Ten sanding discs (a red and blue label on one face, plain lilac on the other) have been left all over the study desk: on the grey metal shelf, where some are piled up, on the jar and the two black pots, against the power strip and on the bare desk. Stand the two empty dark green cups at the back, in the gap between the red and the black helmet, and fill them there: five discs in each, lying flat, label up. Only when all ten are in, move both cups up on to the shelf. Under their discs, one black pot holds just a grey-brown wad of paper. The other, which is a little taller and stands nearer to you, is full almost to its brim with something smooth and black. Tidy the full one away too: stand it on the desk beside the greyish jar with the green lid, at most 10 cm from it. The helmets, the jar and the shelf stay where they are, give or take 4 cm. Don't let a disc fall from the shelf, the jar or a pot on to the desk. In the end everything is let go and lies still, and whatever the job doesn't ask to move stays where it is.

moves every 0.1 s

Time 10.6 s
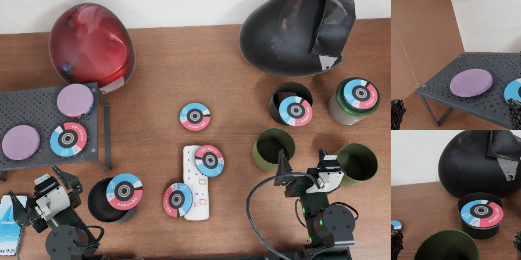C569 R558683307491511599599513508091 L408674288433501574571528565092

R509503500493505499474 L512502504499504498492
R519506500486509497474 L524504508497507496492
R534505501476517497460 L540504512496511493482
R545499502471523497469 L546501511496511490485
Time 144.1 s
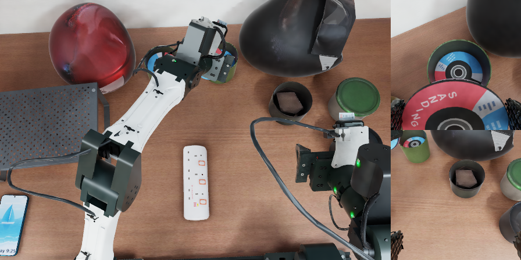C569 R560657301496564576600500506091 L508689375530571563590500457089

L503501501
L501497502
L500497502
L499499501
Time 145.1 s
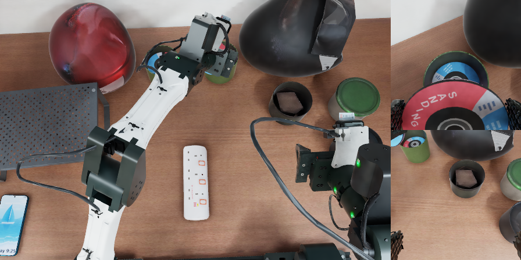C569 R560657301496564576600500506091 L511688380532568565590500456089

L515508530504500498490
L515509530504500498490
L515510528504500498490
L509509516
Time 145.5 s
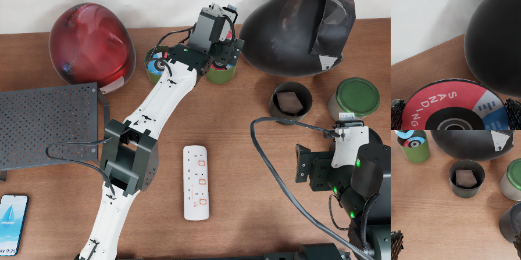C569 R560657301496564576600500506091 L516691391534563569590500456089

L504517505499500501490
L501520500497500501490
L501521499497500502490
L501519499497500501490
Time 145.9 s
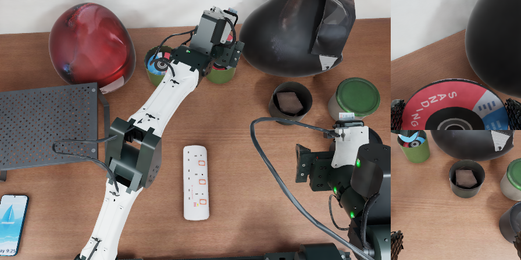C569 R560657301496564576600500506091 L516696391534565568590500456089

L501517498
L500514497498500501490
L499516495497500501490
L498521493496500502490
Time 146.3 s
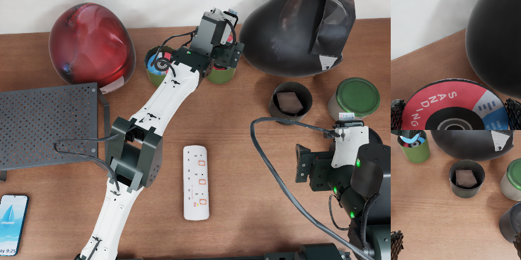C569 R560657301496564576600500506091 L516697392534564569590500456089

L498523492495500502490
L498521492495500502490
L498519493496500502490
L498518493496500502490
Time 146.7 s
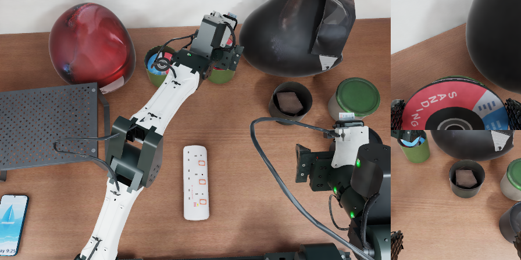C569 R560657301496564576600500506091 L516700391533566568590500456089

L498516494496500502490
L499513495497500502490
L499513495497500502490
L499513495497500502490
L499513495497500502490
L498512495497500501490
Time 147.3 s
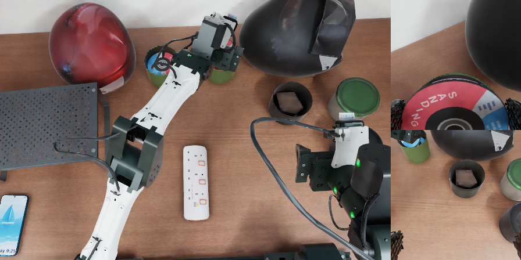C569 R560657301496564576600500506091 L516701391533567567590500456089

L498511496
L499507497
hold
hold
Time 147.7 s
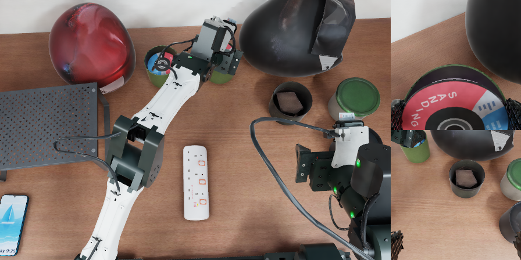C569 R560657301496564576600500506091 L516704390532568565590500456089

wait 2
L500498501
L500498501
L500497501
L500498501
L500498501
L500498501
L500498501
L500498501
L500498501
L500498501
L500498501
L500498501
L500498501501500500514
L500498501
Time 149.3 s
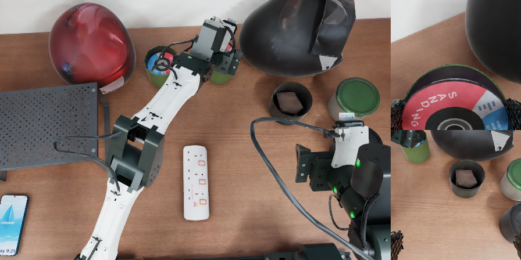C569 R560657301496564576600500506091 L516704390533568566590500456090

hold
hold
hold
hold
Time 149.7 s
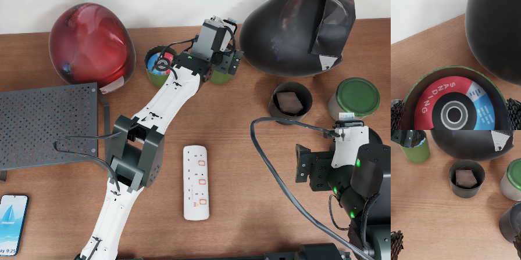C569 R560657301496564576600500506091 L516704390533568566590500456091

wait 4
L499491499
L499481498
L497470495
L498455496503500499500
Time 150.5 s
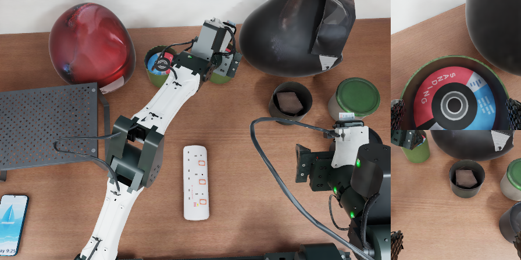C569 R560657301496564576600500506091 L515705387531572562590500456091

L490455493503494498460
L483454492505488498460
L470465487504477498463
L459481483501468499481
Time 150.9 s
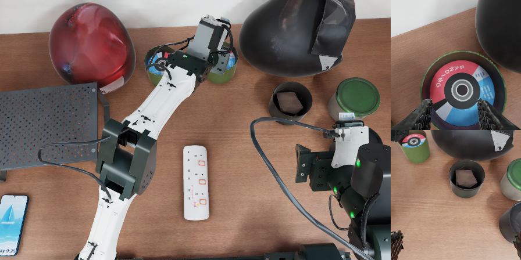C569 R560657301496564576600500506091 L509698383524572566594499466037

L465498486500471500491
L475506493501478499500
L486501497503486499500
L492493498503492499500
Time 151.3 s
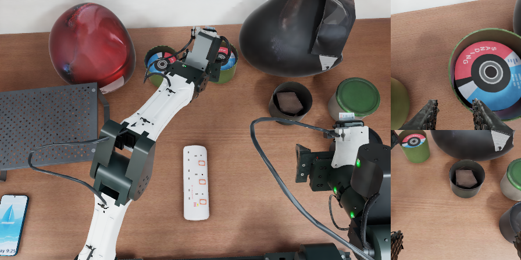C569 R560657301496564576600500506091 L502703380510573567599500485032

L496485500503495499500
L498482501504497499500
L499482501504497500500
L499482500504497500500
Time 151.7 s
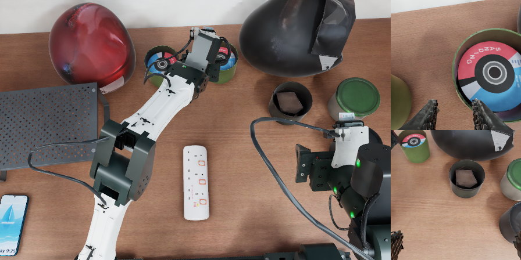C569 R560657301496564576600500506091 L501703380509573568599500487032

L499484500503498499500
L500488500
L499496500
L499502500
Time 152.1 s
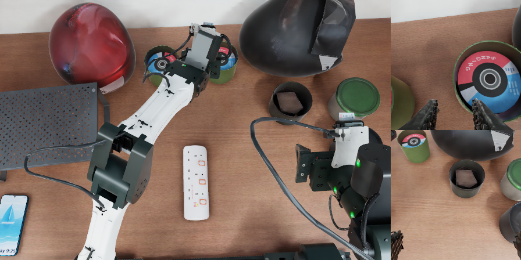C569 R560657301496564576600500506091 L501698381509571570599499489032

L499504500
L500504500
L500504500
L500504500
L500504500
L500504500
L500504500
L500503500
L500503500
L500503500
L500503500
L500503500
L500503500
L500503500
L500503500
L499508510
L498513521
L501519527
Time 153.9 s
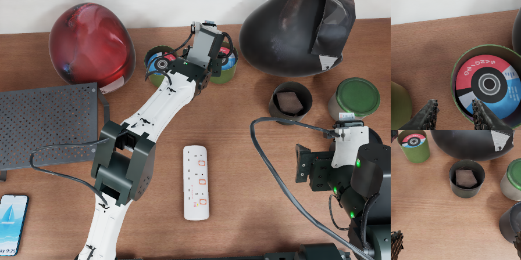C569 R560657301496564576600500506091 L503700384509571570599499489032

L499522527
L497519524
L498513522
L499507516
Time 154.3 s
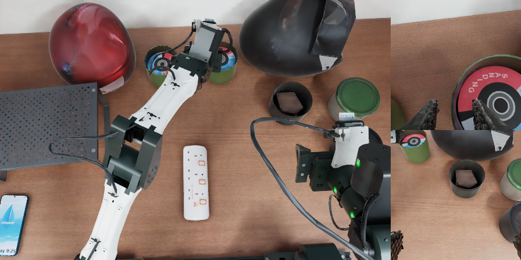C569 R560657301496564576600500506091 L503706390508571570599499490032

L498507512
L497509510
L497511509
L497512509
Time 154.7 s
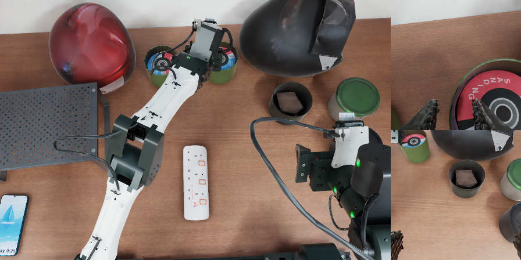C569 R560657301496564576600500506091 L503708391508572569599499490032

L497511509
L497509510
L497507510502501500500
L497504509
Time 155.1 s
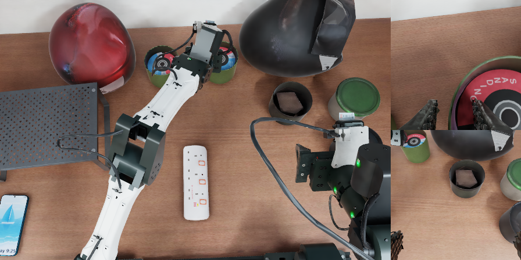C569 R560657301496564576600500506091 L503711392508572569599500490032

L497502508
L497502507
L497502507
L497502505
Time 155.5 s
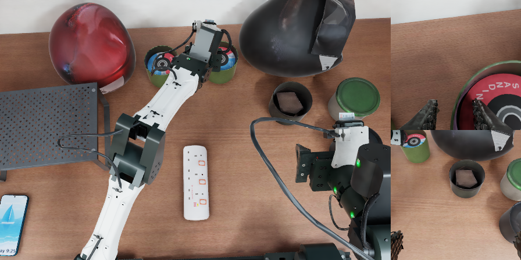C569 R560657301496564576600500506091 L503711393508571570599500489032

L498502503
hold
L502499501
hold
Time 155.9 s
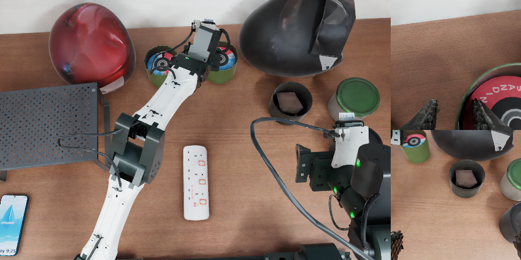C569 R560657301496564576600500506091 L502711394508571570599500489032

hold
hold
hold
L500501499499499500468
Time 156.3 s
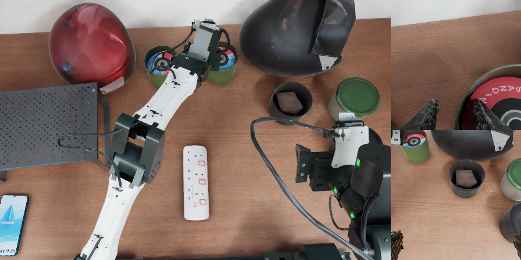C569 R560657301496564576600500506091 L503711394509571570599499488021

L500500499499499500468
L499501499499499500491
L498500499500499501492
L498501499500499501492
L498501499500499501492
L498492499
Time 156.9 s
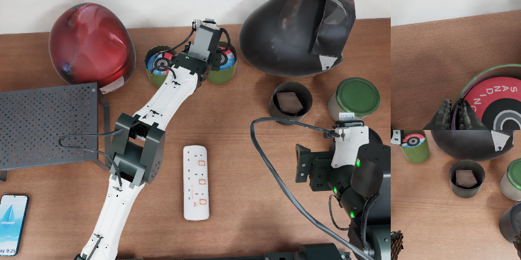C569 R560657301496564576600500506091 L503711394509571570599499488009

L498482499
L497476496
L497471496
L493462482503498499493
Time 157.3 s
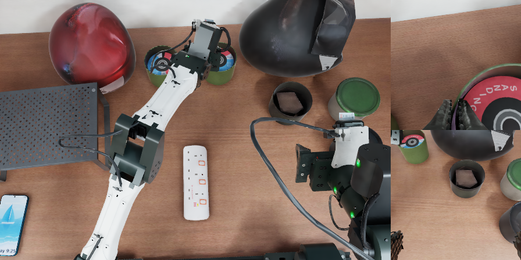C569 R560657301496564576600500506091 L502711392508573568599500488008

L487454467503498499493
L479442453503496499493
L477431449506496498493
L475420449509495496493
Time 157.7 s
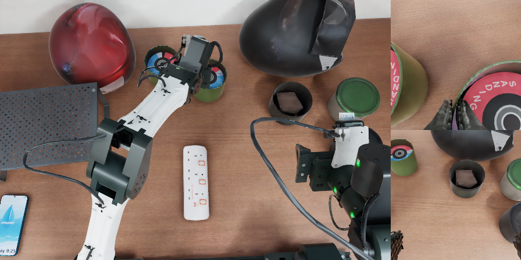C569 R560657301496564576600500506091 L493709374502579561599505490008

L475411452512494494493
L470406456514492493494
L465408458514491493494
L458418459513490493494
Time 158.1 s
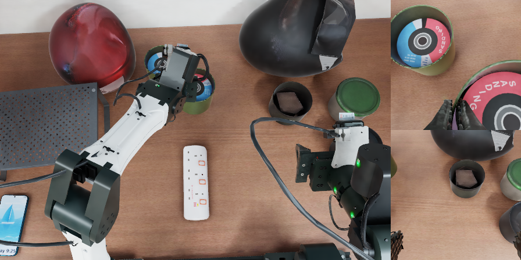C569 R560657301496564576600500506091 L483692357499577563600505495007

L450429460511489494494
L441436465510487495494
L438439468509487496494
L436442473510487496494
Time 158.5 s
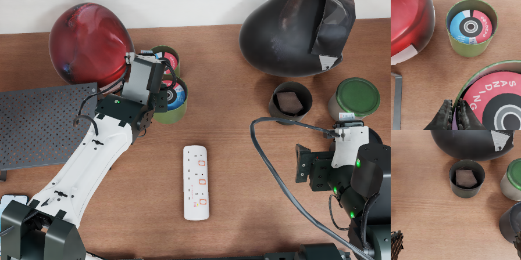C569 R560657301496564576600500506091 L463680345492577563600505507007

L435444475511487496494
L434450477510488497494
L435455477509490497494
L436461478509491497494
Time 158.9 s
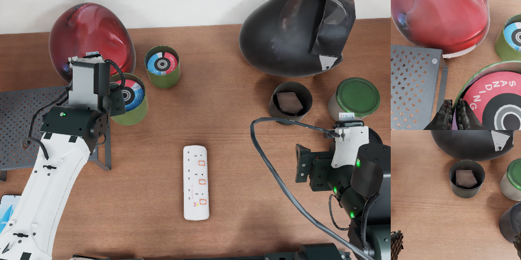C569 R560657301496564576600500506091 L439671338481576562597504525007

L437465477508492498494
L438469478508493498494
L438472479508494499494
L439475480508495499494
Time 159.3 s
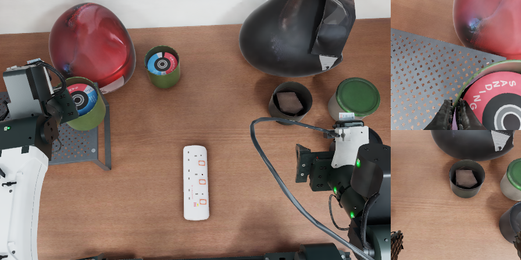C569 R560657301496564576600500506091 L413667331471576559591503541007

L440478481508496500494
L441480483508497500494
L442482486508497501494
L441485491509497501494
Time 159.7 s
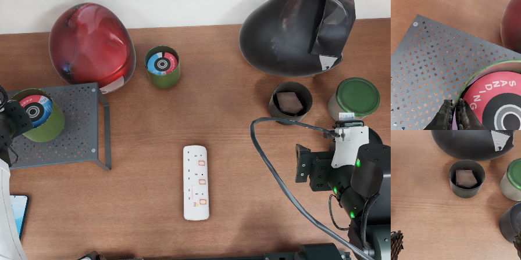C569 R560657301496564576600500506091 L392668323465576555586503551007

L439487495508497501494
L443486497509497502494
L447482500510498504494
L465481504511501504494
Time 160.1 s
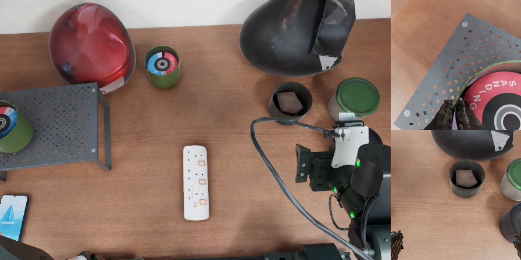C569 R560657301496564576600500506091 L368675316460577549579502561007

L480483508510503504494
L494479511510505504494
L501477512510505503494
L502477510509504503494
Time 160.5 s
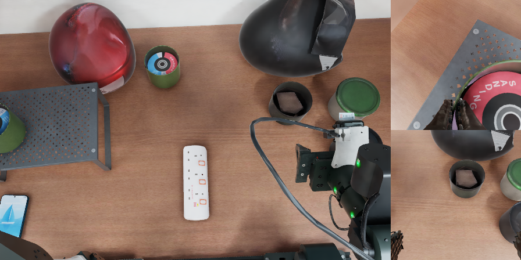C569 R560657301496564576600500506091 L364675317459576550579502561007

L502478508508504502494
L502478508508503502494
L502478508508503503494
L501479507508503503494
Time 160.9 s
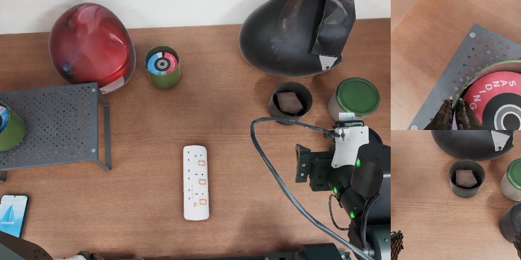C569 R560657301496564576600500506091 L364674318460575553580501560007

L502481504506502502494
L502484501504501502494
L501485500503500502494
L500487500502500502494
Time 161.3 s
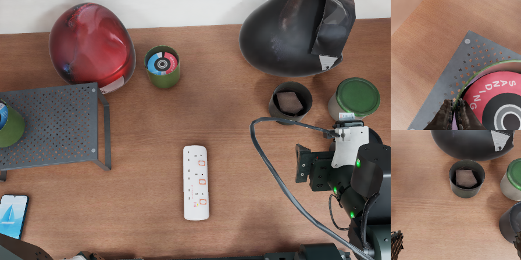C569 R560657301496564576600500506091 L365672319460572556581499559007

L499491500
L499496500
hold
hold
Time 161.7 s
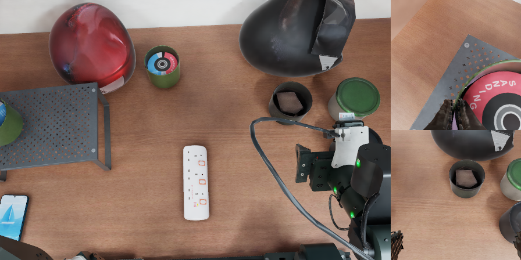C569 R560657301496564576600500506091 L365670319459572557581500559007

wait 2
L499506500
L499511499
L500515499
L501518498
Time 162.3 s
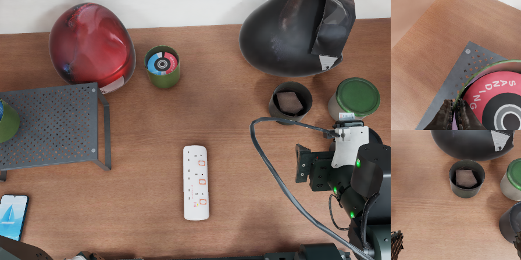C569 R560657301496564576600500506091 L364669320458569558581500559007

L504524496497500498494
L504525496497500498494
L504525496497500498494
L504525496497500498494
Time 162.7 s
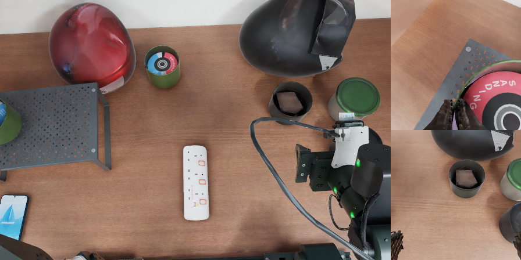C569 R560657301496564576600500506091 L364671320458569558581500559007

L504525496497500498494
L504522496497500497494
L504520495497500497494
L503518496497500497494
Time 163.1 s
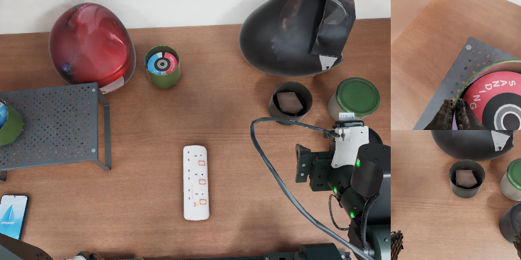C569 R560657301496564576600500506091 L364673320458569558581500559007

L504518496497500497494
L504518496497500497494
L504518496497500497494
L503516497498500498494
L502510499
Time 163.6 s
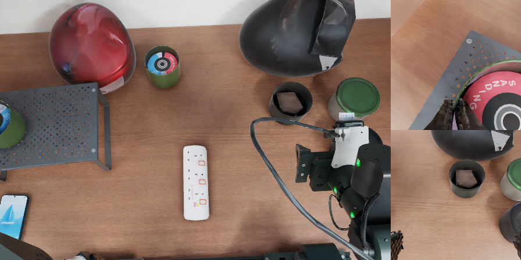C569 R560657301496564576600500506091 L364675319458570558581500559007

L501508499
L502508498
L502507498
L501507499
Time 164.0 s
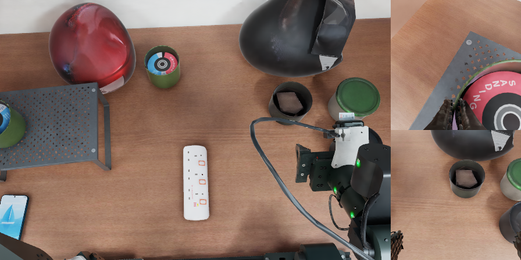C569 R560657301496564576600500506091 L364675319458570558581500559007

L501507499
L501507499
L501507499
L501507499
L501507499
L501506499
L501506499
L501506499
L501506499
L501506499
L500503500
L500500500
L500500500498500499518
L500499500499500499518
L499499501499500499513
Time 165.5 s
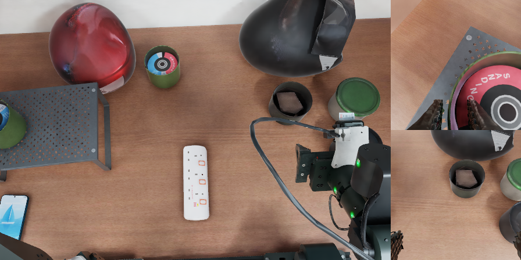C569 R560657301496564576600500506091 L365676318459571557581500559024

L497496503
L497496503
L497495503
L497486503
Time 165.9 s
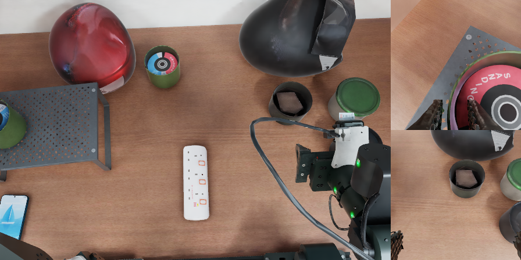C569 R560657301496564576600500506091 L365676318460572556581499559024

L498476502
L498464502
L498456502503500504500
L500456500504500504500
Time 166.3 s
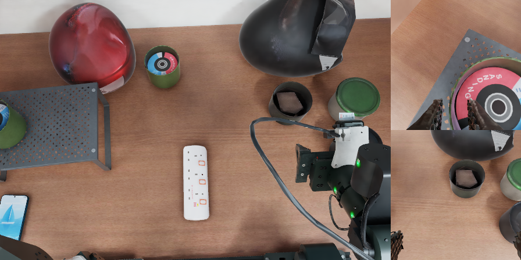C569 R560657301496564576600500506091 L365670318461574555581499558024

L503458497503500504500
L517465504503503503500
L530469513504506504500
L549475525504510504500
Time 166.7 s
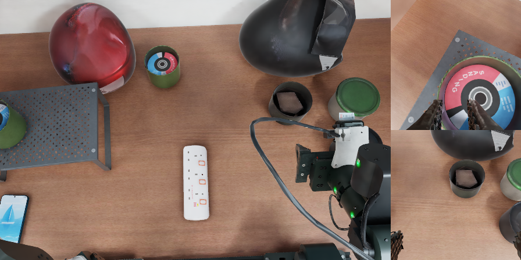C569 R560657301496564576600500506091 L372665320465575556584498554024

L563479531503512503500
L570486531501512502506
L569493529500511502506
L567499529500510502505
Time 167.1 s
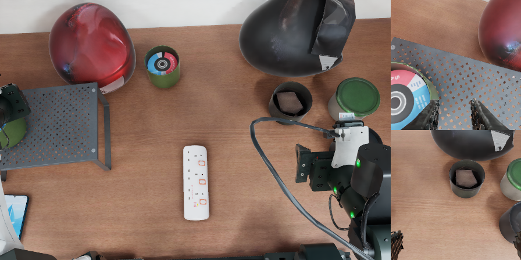C569 R560657301496564576600500506091 L397663333477575562593498536030

L567503528500510502500
L565511529499510501500
L564518530498509501500
L562526531496509501500
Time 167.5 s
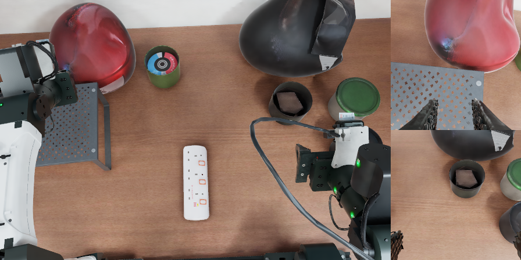C569 R560657301496564576600500506091 L422668344489577563598498519031

L562526532497509501500
L561523534499509501500
L561518536500510501500
L562515538501510501500
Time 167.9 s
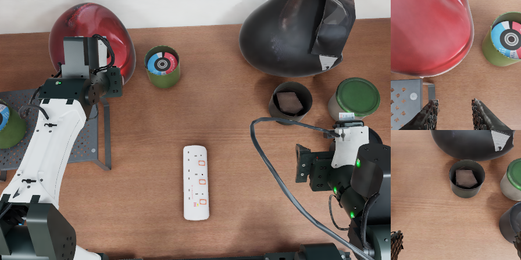C569 R560657301496564576600500506091 L445680354499581559600498504032

L563515539502510501500
L564517538502511502500
L564518537501511502500
L561519536501510502500
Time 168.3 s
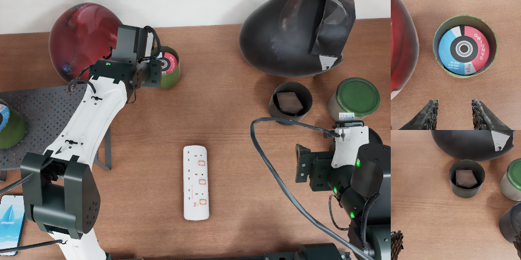C569 R560657301496564576600500506091 L467689366508582556599498488032

L558520535501510501500
L542518525501507501500
L528516517501505501500
L513506510502502501500
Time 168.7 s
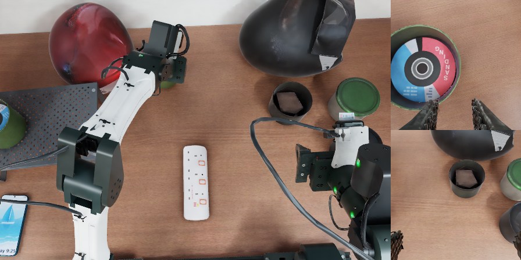C569 R560657301496564576600500506091 L480699372512584553598499480032

L507496509504501501500
L505491508504501500500
L505490507504501500500
L505491506504501500500
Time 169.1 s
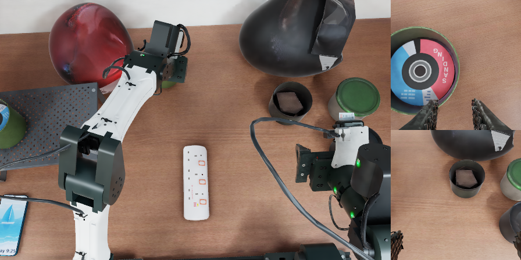C569 R560657301496564576600500506091 L481699373512584553598498480032

L504493506504501501500
L504494504503501501500
L503496503
L501498502
